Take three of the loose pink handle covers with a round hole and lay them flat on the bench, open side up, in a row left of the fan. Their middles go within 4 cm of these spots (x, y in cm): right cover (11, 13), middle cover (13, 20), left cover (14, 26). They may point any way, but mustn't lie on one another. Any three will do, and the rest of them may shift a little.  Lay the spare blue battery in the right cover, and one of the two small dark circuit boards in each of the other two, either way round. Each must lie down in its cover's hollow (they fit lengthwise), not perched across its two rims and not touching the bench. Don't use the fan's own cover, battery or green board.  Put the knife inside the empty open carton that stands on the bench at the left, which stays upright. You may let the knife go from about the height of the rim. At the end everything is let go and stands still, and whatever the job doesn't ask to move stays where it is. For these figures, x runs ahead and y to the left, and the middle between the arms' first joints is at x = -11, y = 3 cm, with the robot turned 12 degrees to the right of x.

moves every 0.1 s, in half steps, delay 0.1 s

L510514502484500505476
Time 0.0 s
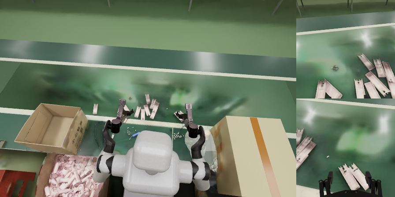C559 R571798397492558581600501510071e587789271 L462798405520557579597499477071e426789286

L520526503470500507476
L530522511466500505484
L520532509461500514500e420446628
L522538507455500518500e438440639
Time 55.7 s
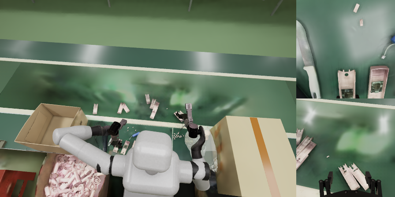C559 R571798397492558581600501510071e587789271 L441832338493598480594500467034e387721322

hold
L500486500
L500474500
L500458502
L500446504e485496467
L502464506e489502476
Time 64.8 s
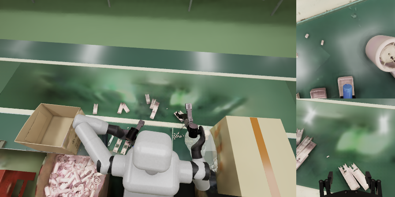C559 R571798397492558581600501510071e587789271 L476831340500600500592500462018e405727344

L500512498e496518494
L500508500500500500514e494516494
L500504498500498500510
L498500500500500500507
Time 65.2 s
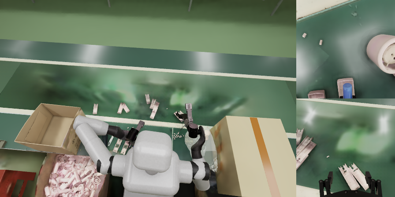C559 R571798397492558581600501510071e587789271 L476832340500600500593500462028e405730343

hold
hold
hold
L500488500
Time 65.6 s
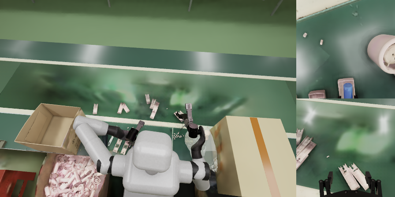C559 R571798397492558581600501510071e587789271 L476832340500600500592500462028e405729343

L500474500
L500458502
L502446502
L502466504
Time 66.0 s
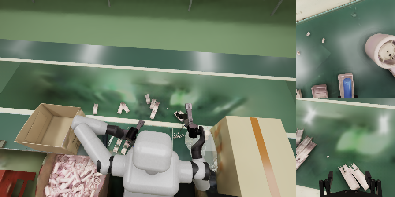C559 R571798397492558581600501510071e587789271 L476825339500600499593500462028e404727342

L502488506
hold
hold
L478494505498498500524
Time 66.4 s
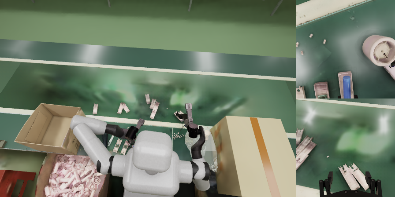C559 R571798397492558581600501510071e587789271 L476823339500600500592500462028e402725341

L460488510494498502524
L443488517494496504516
L435492521492494502500e454490446
L439494521494494502500
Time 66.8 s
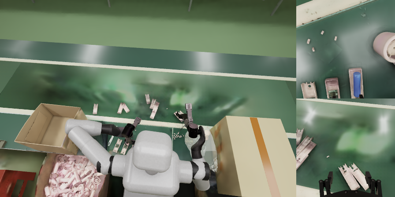C559 R571798397492558581600501510071e587789271 L466821342498600495593500462052e395724334

L437494521494494502500
L433494521492496502500
L427494523492494504500
L455496516496496504500
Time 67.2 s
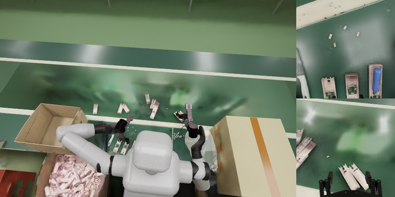C559 R571798397492558581600501510071e587789271 L452820345497599490593499464052e389721325

L455496516496496504500e493474488
L441496517492496502500e489482478
L431496523492494504500
L455498518496496502500
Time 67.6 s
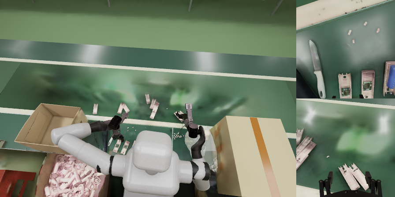C559 R571798397492558581600501510071e587789271 L441820348495599485594500466052e386718321

L465498514498498502500
L462498510496498502500
L464498512
L472498511498498500500
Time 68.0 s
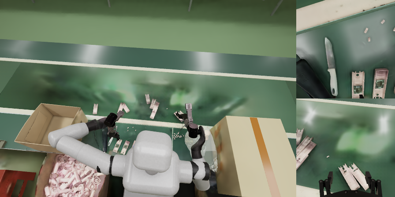C559 R571798397492558581600501510071e587789271 L434819351494598483594500467052e385717318

L478498507496498500500
L480498507
L484498507
L484500505
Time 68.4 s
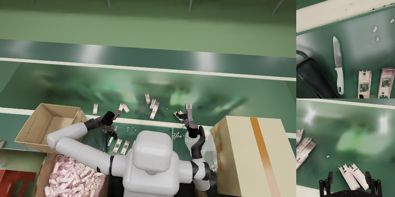C559 R571798397492558581600501510071e587789271 L431819352494598481595500468052e384718316

L484500505498498502500
L484498505
L490500504
L496500502
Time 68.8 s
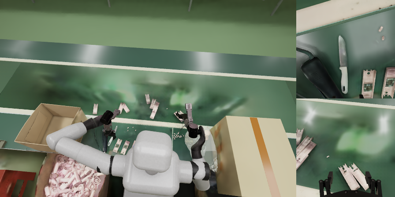C559 R571798397492558581600501510071e587789271 L428819353493598480595500468052e384718316

hold
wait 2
L507512516504498498500
L515522531506498498500
L522536541508500498500
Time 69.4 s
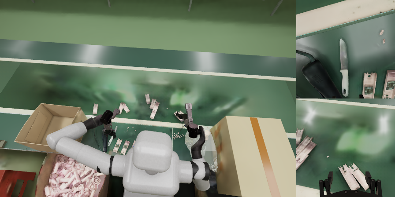C559 R571798397492558581600501510071e587789271 L430821356495598483595500469052e385718318

L524544549510500498500
L520538535508498498500
L513538521
L509544514504500498500
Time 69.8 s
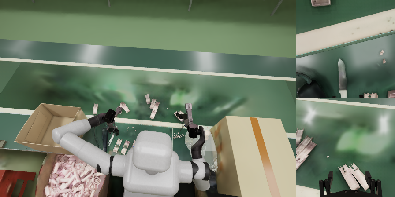C559 R571798397492558581600501510071e587789271 L433828364496599489595500470052e389720324

L504538506
L502528498
L502518498
L500514498
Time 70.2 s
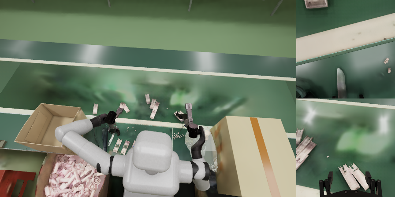C559 R571798397492558581600501510071e587789271 L434834365497599490595500470052e390722327

L500508500500500500460
L500504500500500500460
L500502500500500500468
L500500500500500500487
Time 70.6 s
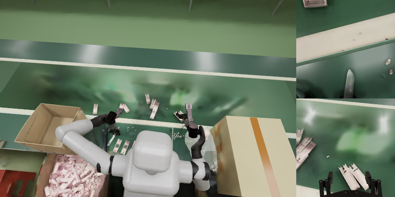C559 R571798397492558581600501510071e587789271 L434835365497599490595500470019e390722327

L502500498500500500489
L502502498500500500489
L500502500500500500489
L500488500
L500474498
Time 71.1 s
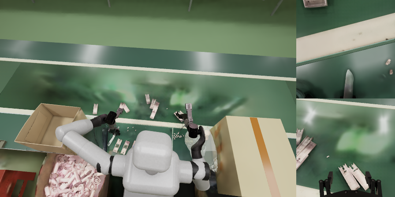C559 R571798397492558581600501510071e587789271 L434835364497599490595500470019e390722327

L500456500
L502446504
L502464506
L502486506
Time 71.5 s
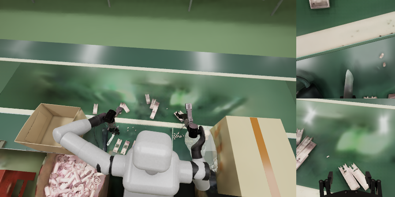C559 R571798397492558581600501510071e587789271 L434827365497599490595500470019e388720324

hold
hold
L490478502508500500490
L480458507516500499490
L466432511528500497490
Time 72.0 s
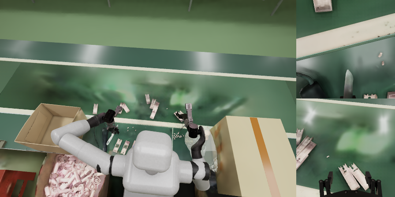C559 R571798397492558581600501510071e587789271 L432823365497600495595502470019e385720316

L461412514534500495490
L459404514538498492490
L457402516542496494490
L457400514542496494490
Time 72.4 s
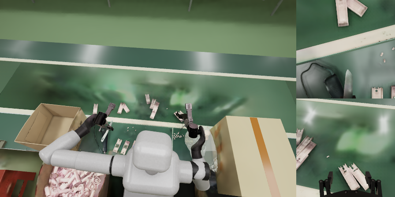C559 R571798397492558581600501510071e587789271 L423805368500598521595507471019e380723292

L457398514540496492490
L453396514534496493490
L451394514530496495490e518496417
L444394512516496499490e508440454
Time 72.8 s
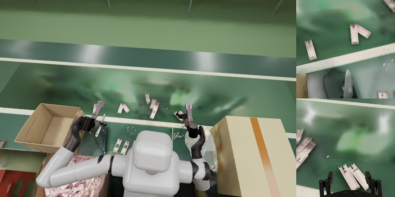C559 R571798397492558581600501510071e587789271 L414783371504589545596509474019e381726271

L442396511
L437398513
L436402509
L424408505
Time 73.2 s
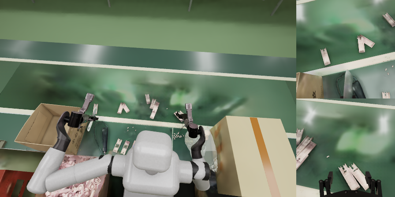C559 R571798397492558581600501510071e587789271 L403762373505588547596509474018e383711266

L416412506
L404424500
L398434497
L408456494
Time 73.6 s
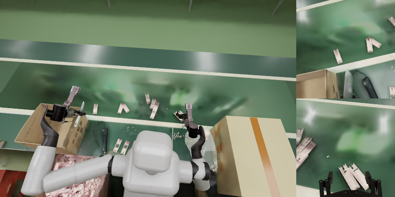C559 R571798397492558581600501510071e587789271 L385746373504588547596509474018e386699265

L420474492
L426482491
L446486492
L446494492
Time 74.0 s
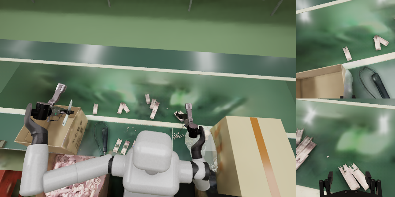C559 R571798397492558581600501510071e587789271 L371742372503588547596510475018e388693266

L436496491e492510508
L423498487e488516511
L452496496
L450504492
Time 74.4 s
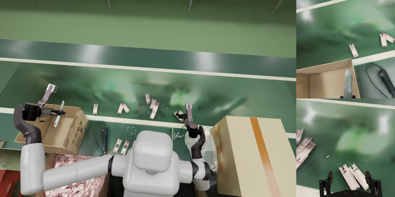C559 R571798397492558581600501510071e587789271 L359741370503588547596510475018e387693268

L437512489
L425514487
L450510492e489518515
L454522492e487524513
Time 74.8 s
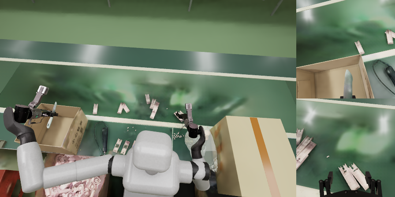C559 R571798397492558581600501510071e587789271 L347743368502589546596511475018e386694271

L450532494
L439540489
L460528492
L470540495
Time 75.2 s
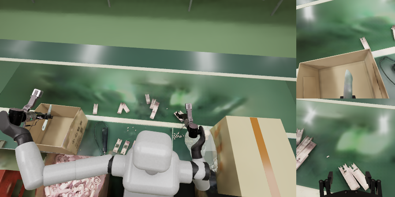C559 R571798397492558581600501510071e587789271 L337749367503588547596510475018e384698273

L470556495
L470568493
L478544497
L488548499
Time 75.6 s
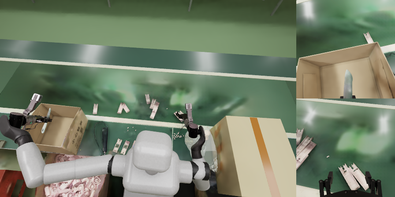C559 R571798397492558581600501510071e587789271 L332760366503589546596510475018e382702275

L492560500
L496574496
L498552498
L500552498
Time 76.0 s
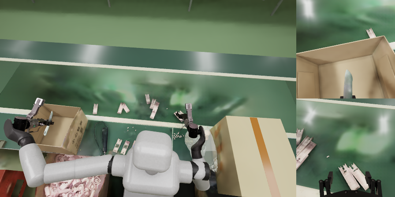C559 R571798397492558581600501510071e587789271 L330772365503589546596510475018e381705276

L500562502
L502558500
L504540500
L502530502
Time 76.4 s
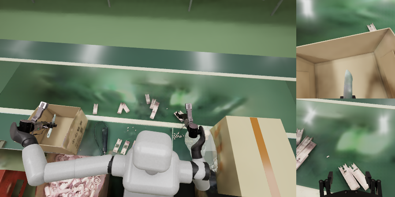C559 R571798397492558581600501510071e587789271 L330783365503589546596510476018e381707277

L502518502500502500519
L502506500500502500519
L498498500502500500514
hold
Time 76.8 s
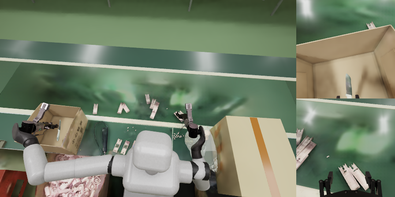C559 R571798397492558581600501510071e587789271 L331785366503588547596510475036e381707278

hold
hold
hold
L498484500500500500514
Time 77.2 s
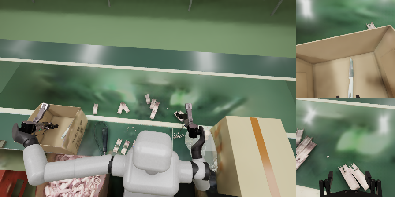C559 R571798397492558581600501510071e587789271 L331785366503588547596510475036e381707277

L500470500500500500514
L500442500500498500509
L500424500
L500408502
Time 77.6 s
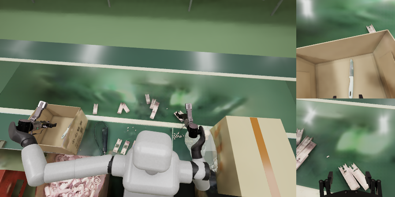C559 R571798397492558581600501510071e587789271 L331774365503588547596510475049e381705276

L500404502
L498442502
L498482502
hold
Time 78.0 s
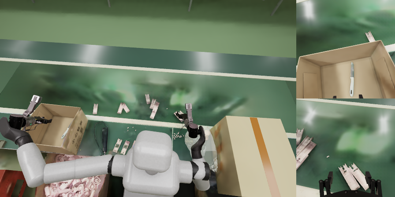C559 R571798397492558581600501510071e587789271 L330762366503588547596510475049e382703276

hold
hold
hold
hold
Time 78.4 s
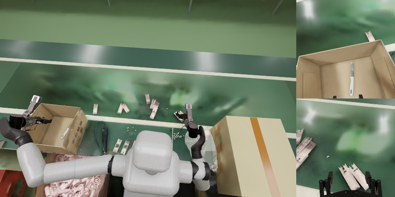C559 R571798397492558581600501510071e587789271 L330762365503588547596510475049e382703276

hold
hold
hold
hold
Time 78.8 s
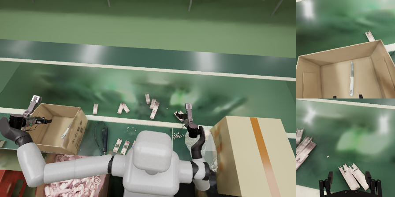C559 R571798397492558581600501510071e587789271 L330762365503588547596510475049e382703276

hold
hold
hold
hold
